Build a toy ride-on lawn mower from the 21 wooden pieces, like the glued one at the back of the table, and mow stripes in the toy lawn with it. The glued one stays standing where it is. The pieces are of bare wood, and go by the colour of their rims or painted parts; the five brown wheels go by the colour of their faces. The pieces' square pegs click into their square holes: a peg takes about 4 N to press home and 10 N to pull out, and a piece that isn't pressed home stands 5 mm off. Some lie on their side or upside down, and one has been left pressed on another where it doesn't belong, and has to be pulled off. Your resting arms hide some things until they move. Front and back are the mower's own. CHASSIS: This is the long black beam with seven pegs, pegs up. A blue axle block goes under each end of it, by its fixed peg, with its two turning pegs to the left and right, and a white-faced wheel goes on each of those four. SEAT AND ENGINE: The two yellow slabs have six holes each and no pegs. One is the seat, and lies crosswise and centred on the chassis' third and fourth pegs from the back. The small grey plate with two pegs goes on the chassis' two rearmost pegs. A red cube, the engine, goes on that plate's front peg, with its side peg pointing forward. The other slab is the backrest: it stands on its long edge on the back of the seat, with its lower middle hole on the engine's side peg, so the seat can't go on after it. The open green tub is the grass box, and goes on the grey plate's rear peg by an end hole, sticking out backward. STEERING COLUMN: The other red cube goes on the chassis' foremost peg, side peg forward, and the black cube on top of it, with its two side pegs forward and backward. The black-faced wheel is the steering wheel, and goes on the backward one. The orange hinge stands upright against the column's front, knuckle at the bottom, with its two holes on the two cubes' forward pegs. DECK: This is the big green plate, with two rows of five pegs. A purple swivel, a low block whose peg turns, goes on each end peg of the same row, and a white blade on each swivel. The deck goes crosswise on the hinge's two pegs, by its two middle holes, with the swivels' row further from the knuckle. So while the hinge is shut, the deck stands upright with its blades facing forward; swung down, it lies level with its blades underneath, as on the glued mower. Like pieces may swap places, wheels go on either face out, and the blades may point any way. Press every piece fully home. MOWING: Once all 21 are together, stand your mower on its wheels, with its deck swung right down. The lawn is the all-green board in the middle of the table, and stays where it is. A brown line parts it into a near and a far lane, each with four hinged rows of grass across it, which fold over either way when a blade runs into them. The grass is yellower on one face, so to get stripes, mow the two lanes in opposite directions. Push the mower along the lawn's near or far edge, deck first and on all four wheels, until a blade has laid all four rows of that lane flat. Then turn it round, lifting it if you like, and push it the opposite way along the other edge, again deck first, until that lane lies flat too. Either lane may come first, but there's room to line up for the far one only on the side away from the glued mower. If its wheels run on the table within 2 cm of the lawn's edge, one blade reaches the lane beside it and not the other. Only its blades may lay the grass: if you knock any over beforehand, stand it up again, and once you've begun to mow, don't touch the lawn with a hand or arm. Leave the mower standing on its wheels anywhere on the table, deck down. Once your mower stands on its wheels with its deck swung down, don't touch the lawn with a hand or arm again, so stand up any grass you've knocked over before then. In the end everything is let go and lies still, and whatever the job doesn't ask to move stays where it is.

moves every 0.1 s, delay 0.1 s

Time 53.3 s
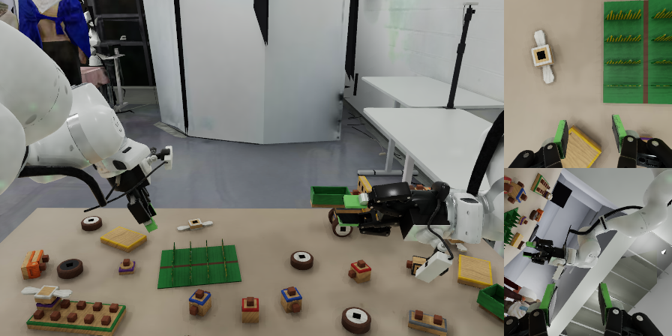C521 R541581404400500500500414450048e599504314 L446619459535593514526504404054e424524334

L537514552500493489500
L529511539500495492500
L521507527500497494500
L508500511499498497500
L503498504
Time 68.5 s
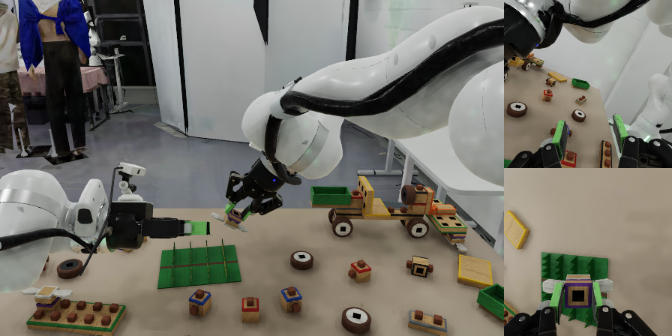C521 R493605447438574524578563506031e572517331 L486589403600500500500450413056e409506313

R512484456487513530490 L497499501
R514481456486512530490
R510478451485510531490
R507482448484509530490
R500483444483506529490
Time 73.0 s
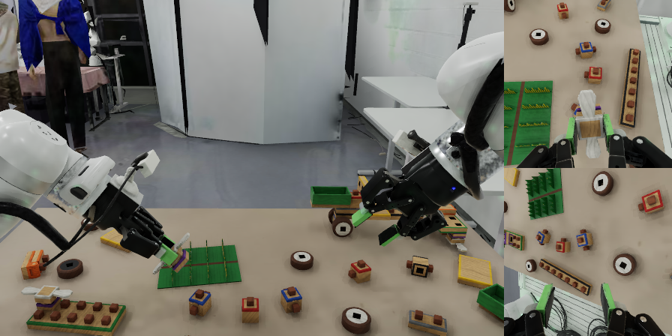C521 R553586393444580523583556507053e596502264 L466603400569572501514488402031e387502299

R558497487505483470500 L462517496506509529490
R555497488503483471500 L463517496505509530490
R553496488502483472500 L463517496504510530490
R537498491501488480500 L464519496502510528490
R524499495500493487500e490502497 L465520498501509527490
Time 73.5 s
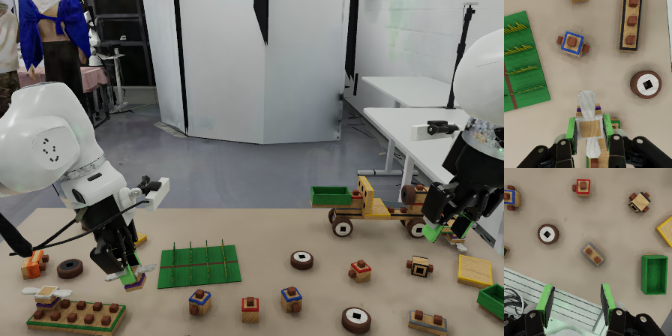C521 R580584387484597520592508538053e592505256 L447612398523597500497501400031e387501296

R510501499499496494500e492501500 L477519499501506519490
R504501499 L487516500500503511490
L494509500500501503490
L496504500
hold
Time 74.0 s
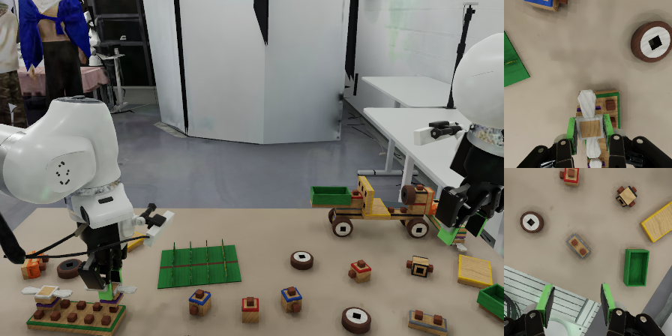C521 R584584386491598519591500542053e590505255 L438620397500600500488500401031e392501299

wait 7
L501503500
L501505500
L502506500
L502504500
L502504500
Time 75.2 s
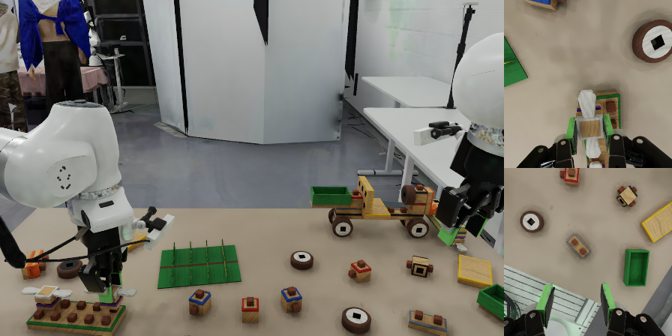C521 R585584386491598519591500542053e590505255 L438621397499600500488500401031e393501299

L501505500
L501506500
L501507500
L500508500
L502506501
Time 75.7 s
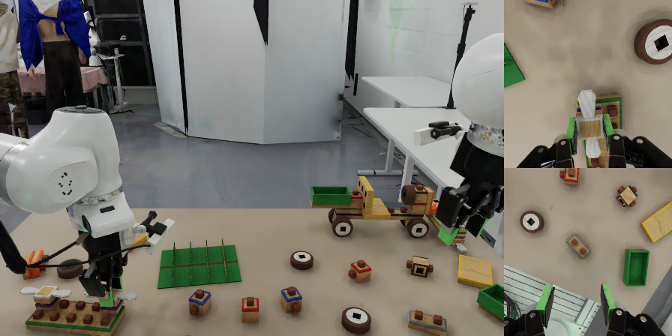C521 R584584386491598519591500542053e590505255 L438624397499600500488500401031e394502300

L501506500
L501508500
L501509500
L500500500
hold
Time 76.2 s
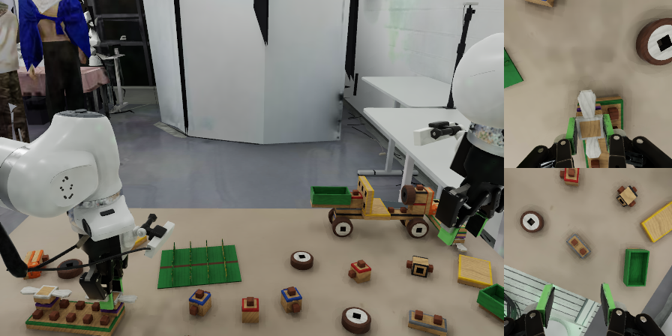C521 R584584386491598519591500542053e590505255 L438625397500600500488500401031e394502301

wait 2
L500500500500500500522
L500500500500500500522
L502494499500500500522
L505488497500500500514
L522482488500501500505
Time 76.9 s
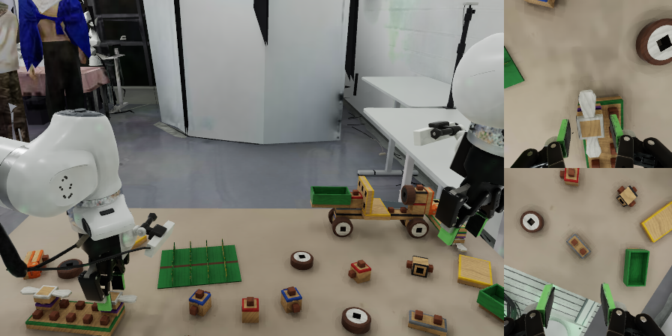C521 R584584386491598519591500542053e590505255 L439623397500600500488500401053e394501300

L536482480
L554490472499502501500
L558498470499503501500
L560506469499503500500
L557509471
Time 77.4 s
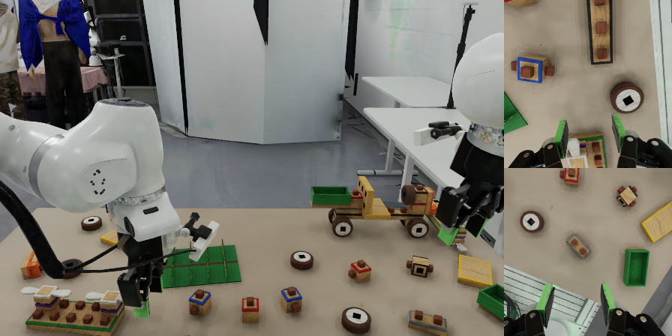C521 R584584386491598519591500542053e590505255 L465619383500600500483500402053e396501298

L541509480500501500500
L527507488
L510503496
L504501499
hold
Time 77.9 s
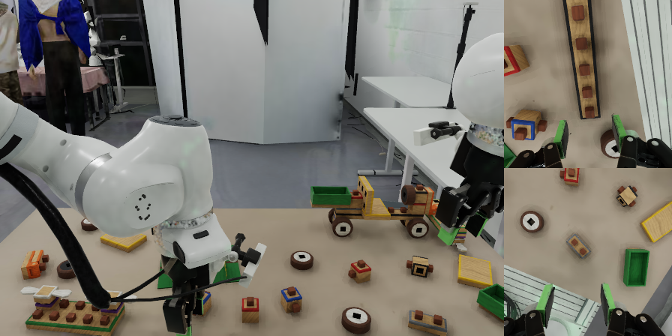C521 R584584386491598519591500542053e590505255 L477622377500600500481500402053e404502300

hold
L501510500
L501520500
L501525500
L502521500
L501513499
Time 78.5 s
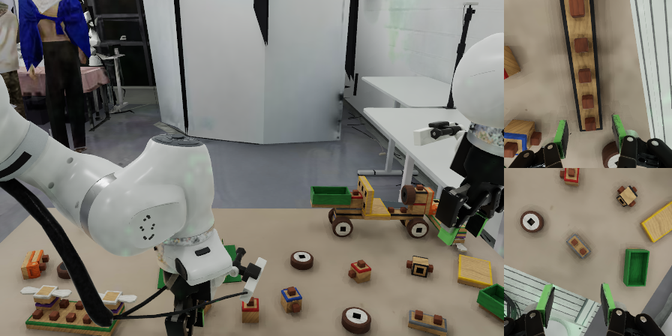C521 R584584386491598519591500542053e590505255 L477629377499600500482500402053e407503301

L501511499
L501506499500501499460
L502502500500501499460
L501500499499500500460
L500500499499500500461
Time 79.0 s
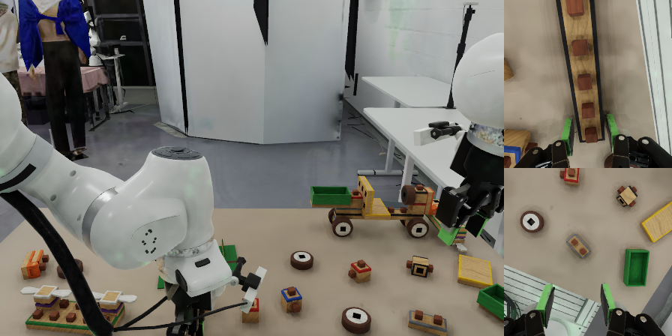C521 R584584386491598519591500542053e590505255 L477633377500600500481500402032e409503302

L500500499499500500469
L500500500500500500469
L500500500500500500469
L506491501
L511483503500498500490
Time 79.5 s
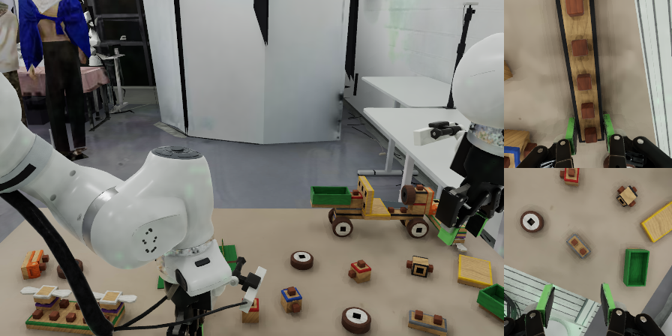C521 R584584386491598519591500542053e590505255 L478632377500600500481500402032e410504302

L529470507500495501490
L542465510500493501490
L555469518500489501490
L557477523499486500490
L556485530499482500490
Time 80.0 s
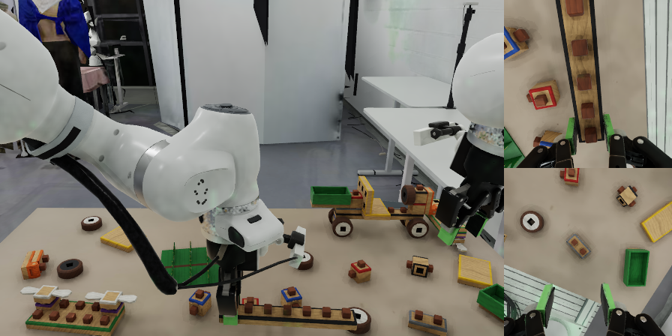C521 R584584386491598519591500542053e590505255 L497618383501600500495500400032e417506304

L557487532499480501490
L551495531500482501490
L546502530500483501490
L527507519499489500490
L513506510499495500490e510514513
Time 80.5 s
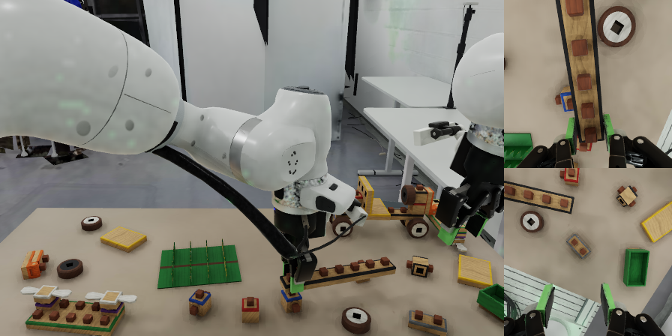C521 R584584386491598519591500542053e590505255 L522616398500600500526500404032e438520314

L502502501
hold
hold
hold
hold
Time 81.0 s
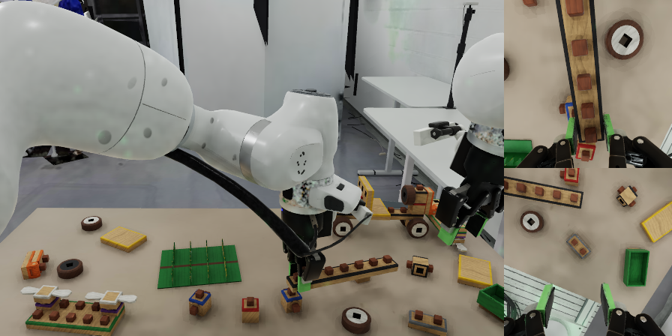C521 R584584386491598519591500542053e590505255 L524618400500600499529499404032e441523317

hold
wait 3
L498504507
L496507513
L496508514
L499506510
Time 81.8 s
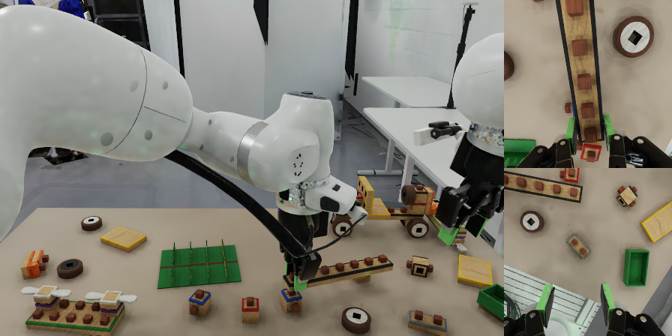C521 R584584386491598519591500542053e590505255 L522620404500600500530500404032e441524318

L501502503
L501501502
hold
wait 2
L502503500
L501506500
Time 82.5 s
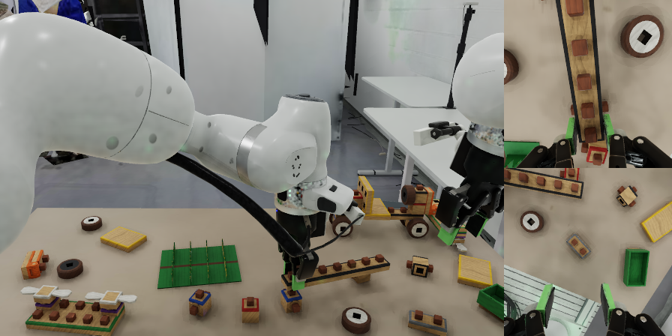C521 R584584386491598519591500542053e590505255 L522620404500600500529500404032e441525319

L501506501
L500504500
L500503500
L500504500
L500506500
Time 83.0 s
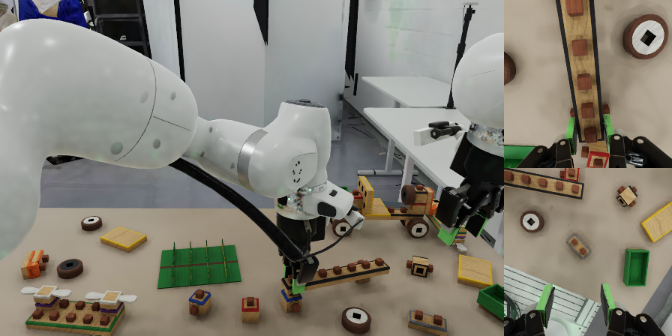C521 R584584386491598519591500542053e590505255 L522623404500600500529500404032e442526319

L500506500
L500506500
L500506500
L500508500
L500509500
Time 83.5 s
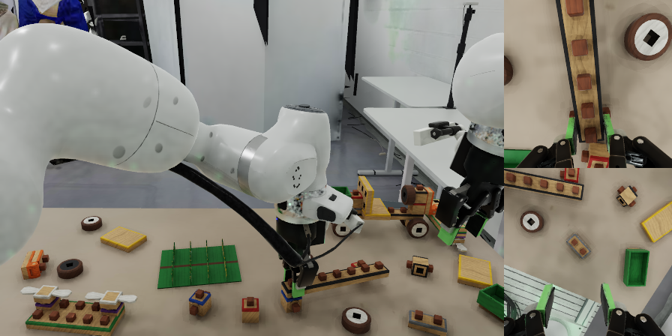C521 R584584386491598519591500542053e590505255 L522625405500600500529500404032e442526320

L500508500
L500500500
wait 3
R490497502500497502500 L497491500499502500490
R480494504499494503500 L493482501498503499490
R461489507498489506500 L478468502495509497490
R450485509498485508500 L466463503492515496490
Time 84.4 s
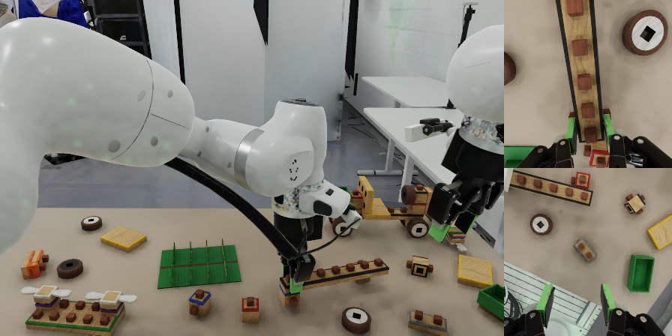C521 R576582387485598517586504550053e592504258 L519619405502600497522497403032e438523320

R441482510499483510500 L451467504490520493490
R442482510499483510500 L447473505489524491490
R441483510499483511500 L444478504488525489490
R442483511500484511500 L444477505489525489490
R442482511501484511500 L451477505491522488490
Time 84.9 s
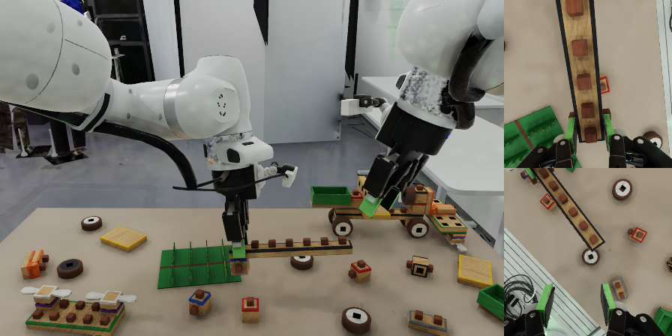C521 R545573393464593508564519574053e595500271 L491604408512596475478478405032e424515322

R442482510501484511500 L457479504492519489490
R448491509501487509500 L474486502494512493490
R455501509502490507500 L486492501497506496490
R472508504502494504500 L499498499499503499490
R484508501501498502500
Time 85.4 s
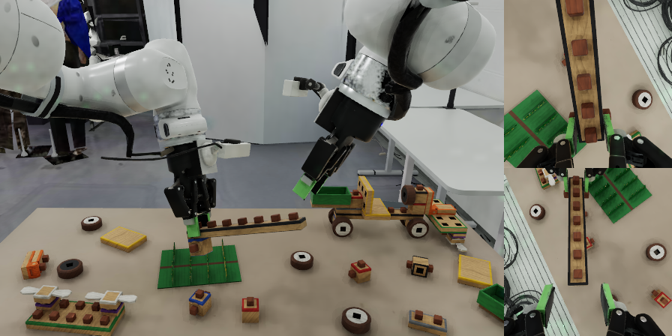C521 R522569396450587501544525586053e594499283 L478597410518592465457475413032e417514325

R497504501
R498502500
hold
hold
hold
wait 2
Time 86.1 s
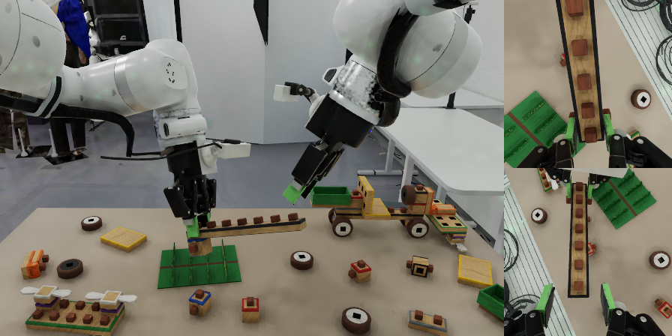C521 R519571396449586501543525587053e593499284 L478597409517592464457474414032e417514325

hold
hold
R495509500
R488519501
R485525502
R486523503
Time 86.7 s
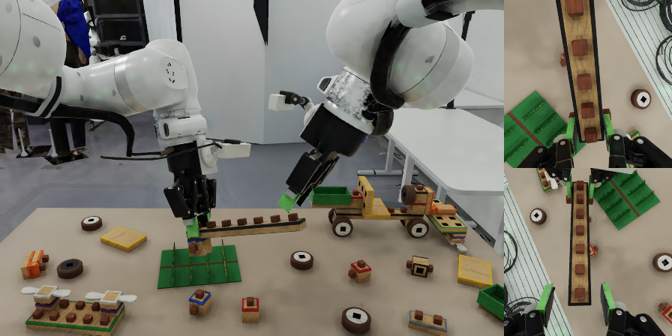C521 R515578396450586501543525587053e592499286 L478597409517592464457474414032e417514325

R490517502
R490515501500500501500
R492512501
R494510502
R497505501500499500460
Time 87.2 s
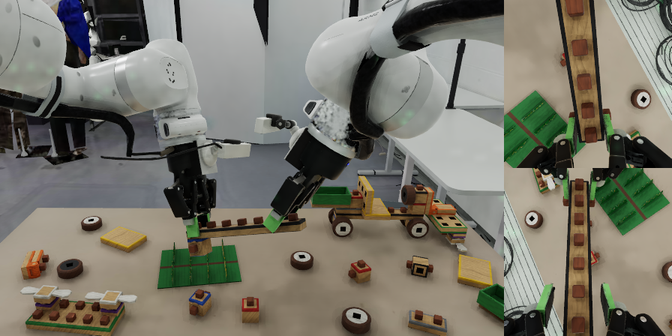C521 R511585397449586501543525587053e591499290 L478597409517592464457474414032e417514325

R498502501500499500460
R499500501500500500460
R500499501500500500461
R500500501499500500468
R500500501499500500468
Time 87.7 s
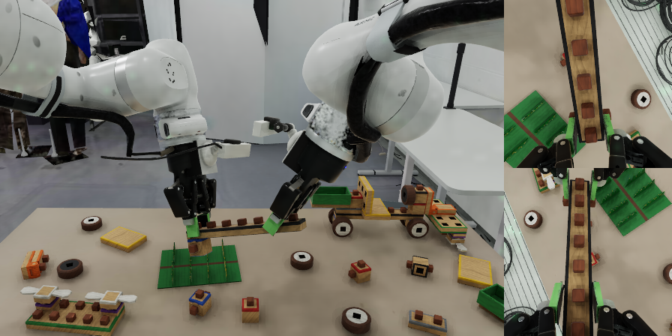C521 R511585397449586500543525587032e591499290 L478597409517592464457474414032e417514325

R500500501500500500468 L500500500500500500522
R500499501 L501500500500500499522
R500500500 L499496501500500499522
L497493502500500500514
R497503499 L483485502500500500505
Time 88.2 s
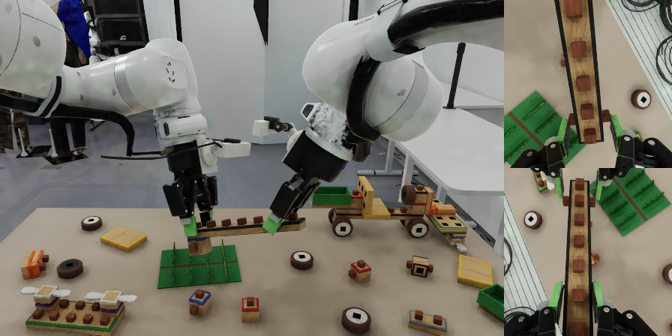C521 R511585397449586500543525587032e590499291 L478596410517592464457474414051e416514324

R495505500502500501490 L471481501
R482518502507500504490 L452483495
R471530503512500506490 L443490489
R460543503516501507490 L439495485
R457545504517501508490 L440495486
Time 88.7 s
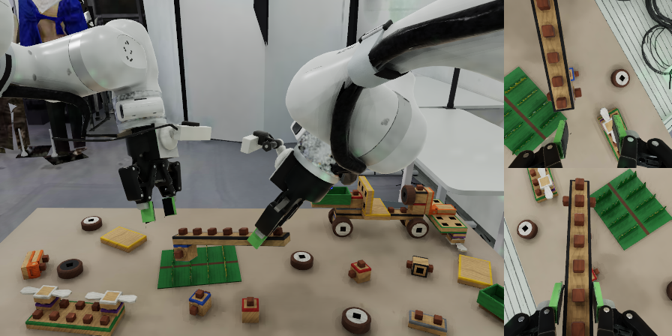C521 R502594397444582510541517589032e588500293 L458589407517592464457474414054e409509319

R460545505516501508490 L451496488
R465542506514500507490 L462498490
R480524505509500504490 L482500495
R488513504505501502490 L493501498
R493511502504500501490 L498501499
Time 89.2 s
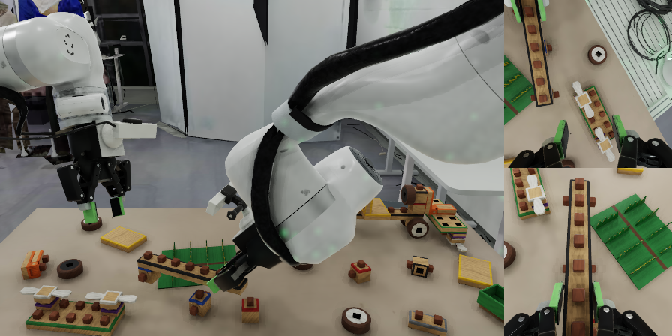C521 R486613399436572527541502591032e578504306 L438587403518592464457475414054e400504311

R494511499 L498501499
R497507502
R500496502
R500497499
hold
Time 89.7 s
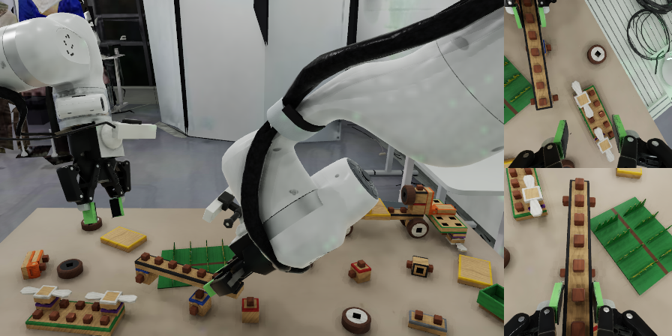C521 R484616399436571530541499591032e576505309 L438587403517592464457474414054e400504311

hold
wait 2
R489502505
R478504511
R472506515
R475506514
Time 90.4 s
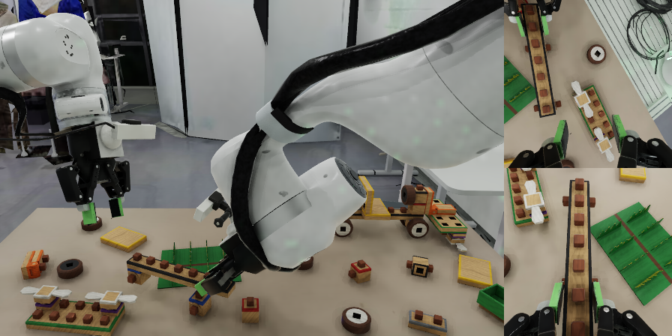C521 R479617401435571529541500591032e574506312 L438587403517592464457474414054e400504311

R479503511500501500490
R481502510
R485504509
R489503508
R494501505
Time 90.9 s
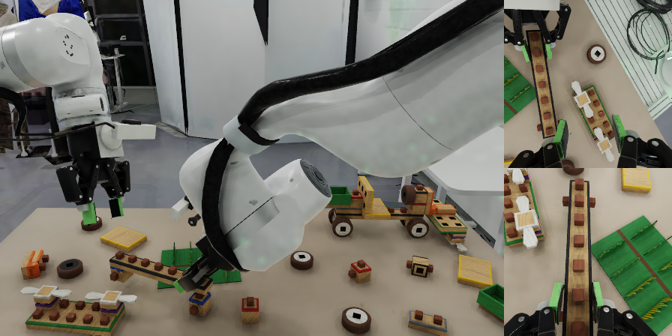C521 R469619406436571529541500591032e569511319 L438587403517592464457474414054e400504311

R498500502
hold
hold
R500504501
R500506501
R500506501
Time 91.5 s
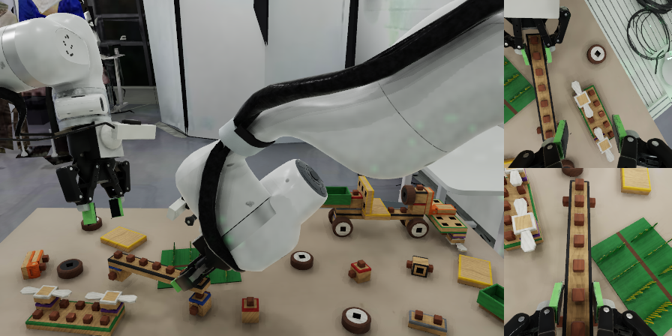C521 R468619406436571529541500591032e568512320 L438587403517592464457474414054e400504311

R499503501
R499503501
R499505501
R500506501
R500506501
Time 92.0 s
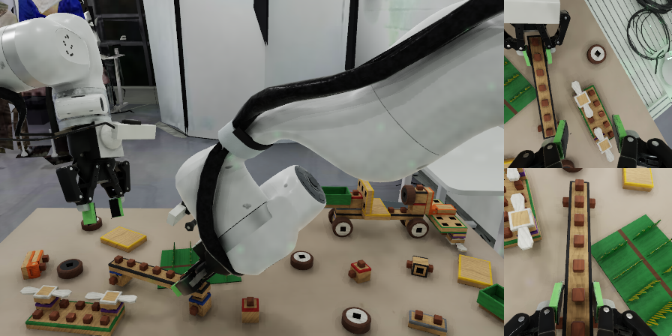C521 R468622406436571529541500591032e568513321 L438587403517592464457474414054e400504311

R500506501
R499505501
R500507501
R500509501
R500510501
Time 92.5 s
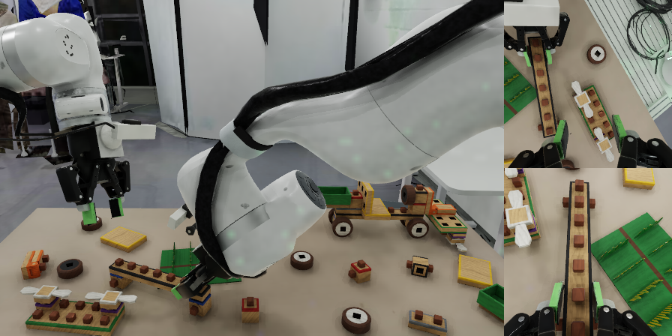C521 R468624406436571530541500591032e567514323 L438587403517592464457474414054e400504311

R500511500
R501509500
R500500500
R500500500500500500490
hold
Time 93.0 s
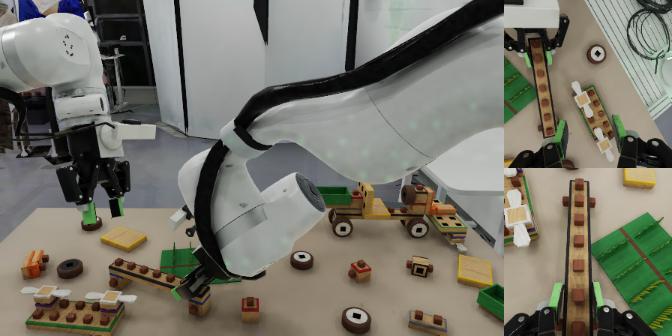C521 R468624407436570530541499591032e567514323 L438587403517592464457474414054e400504311

hold
hold
hold
R506491499
R512482497
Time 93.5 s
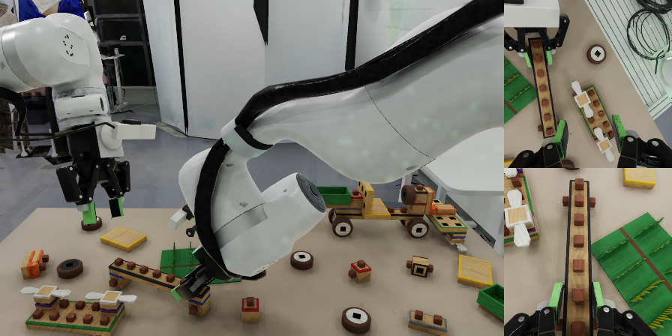C521 R468624407435570530542499591032e568513322 L438587403517592464457474414054e400504310

R530467491 L502506495501498502522
R544460486 L503512490501497503522
R556460483 L508528474502492508519
R557463482 L511540464503488512510
R560473482 L517550456507485516500
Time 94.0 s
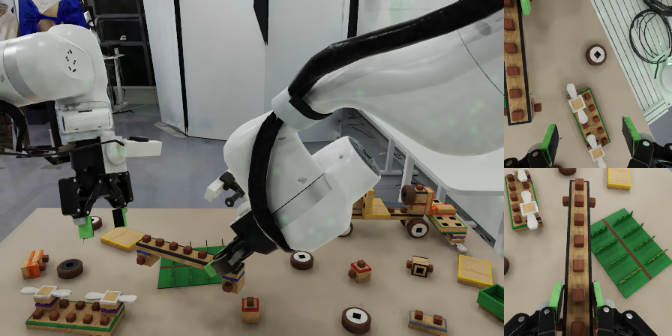C521 R490605401435570531542499591032e581503301 L440597394511594467469472409076e398503305

R562477482 L519550457508481518500
R564481481 L520549459510478520500
R564480481 L522547462512476521500
R563479481 L523537473514476520500
R562476481 L522527481514477518500
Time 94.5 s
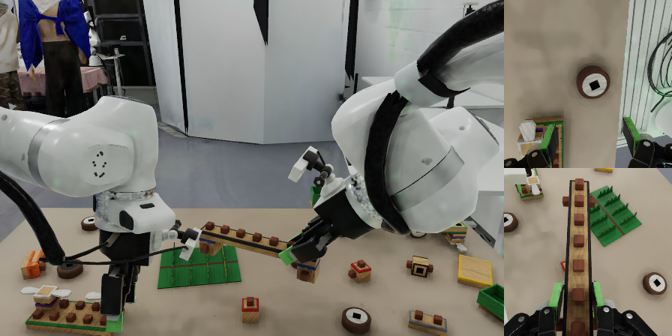C521 R520595394436570531542499591032e593500275 L450619375488598483512484402076e397501296

R558474482 L514514494510484512500
R556473483 L508506499506491507500
R539480488 L501499503502496502500
R524488492 L500499501
R507496497
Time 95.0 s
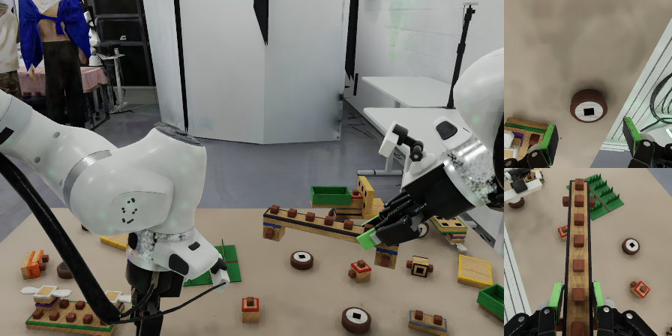C521 R547584387435570530542499591032e599506253 L456625371476597492533500406076e402502298

R502498499
R499498500
R498498500
R498498500
R499498500
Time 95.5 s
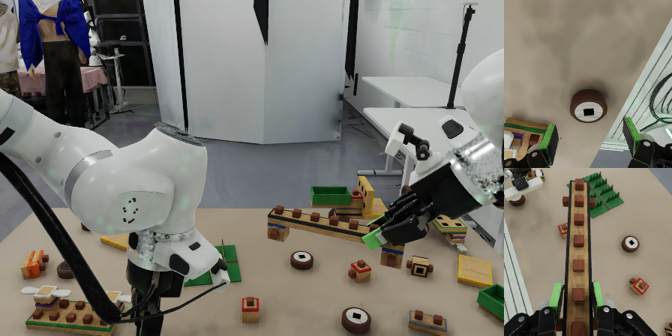C521 R548583387435570530541499591032e599506252 L456625371476597491533500406076e403502298

hold
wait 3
L497511500
L494522499
L494525499
L496518499
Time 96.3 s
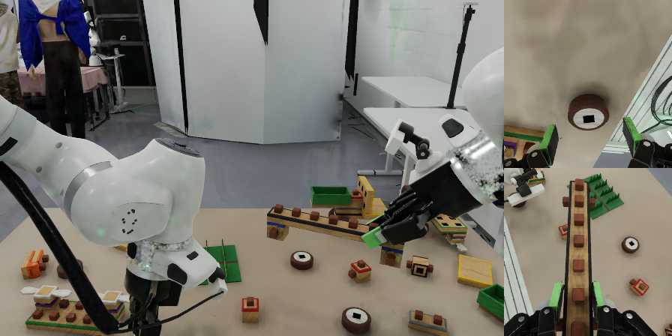C521 R548583387435570530542499591032e599506252 L454632371475596490533499406076e404502299

L498505501501500500460
L498502501501499500460
L499501501501500500460
L500501501501500500460
L500500501501500500460
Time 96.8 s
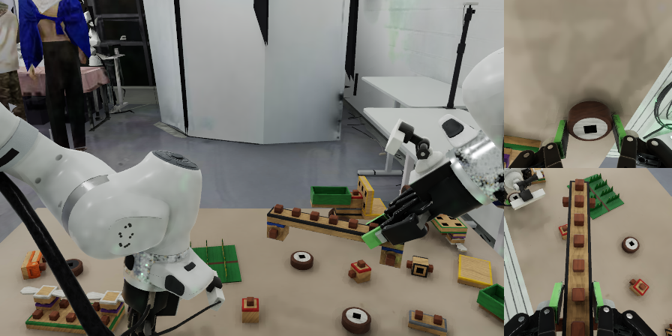C521 R548583387435570530541499591032e599506252 L454633371476597491533499406052e404502300

L500501501500500500460
L500501500500500500460
L499501500500500500460
hold
R490502504495503503490 L503491503500499499490
R480504509489507507490 L506482505500498497490
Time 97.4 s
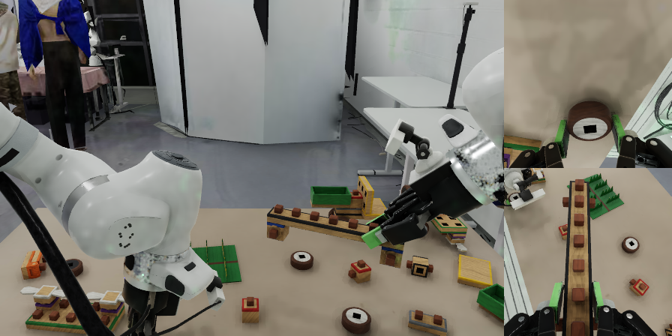C521 R548583387435570530542501591032e599505255 L454633371476597491534500406052e404502300

R461508519479512512490 L517463512499494492490
R450510525472516515490 L524452517498491489490
R442511528468516516490 L530447523497490487490
R443510528466516516490 L533449523497489486490
R443510528465516515490 L535450523496489485490
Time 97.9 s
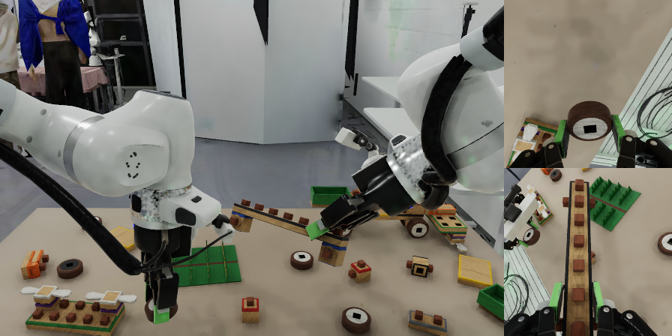C521 R525588396424563516557551565032e595500278 L465613380495599489546492412052e401502298

R443510528465515513490 L533450524495489486490
R445510525467513511490 L534450524494489487490
R449508524468512510490 L535450524494489486490
R467505517478508507490 L534459520494490488490
R481503510489503504490 L531470518495492489490
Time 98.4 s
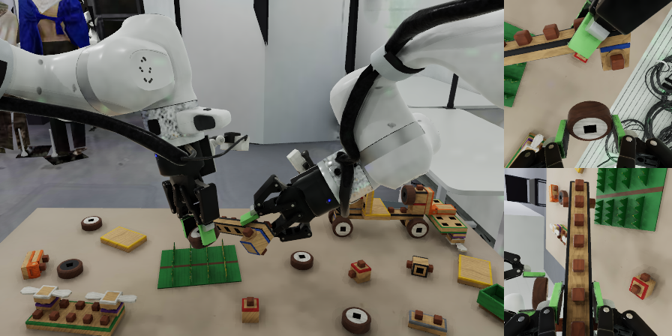C521 R496593409414550501550586504032e588502308 L484585394525595483560471426052e404503304

R495500502496502501490 L525490510496496494490
R498500500 L517502504498498497490
L507503499
L504498499
L500496498
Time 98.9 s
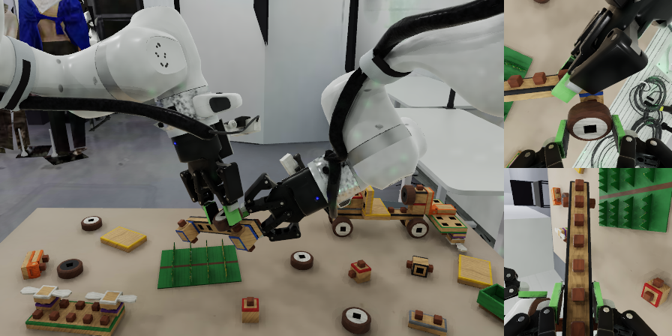C521 R495593410413549500549587501032e587504312 L491585398531593482562465430052e408505308

L500497498
L500498498
L500498498
L501498498
hold
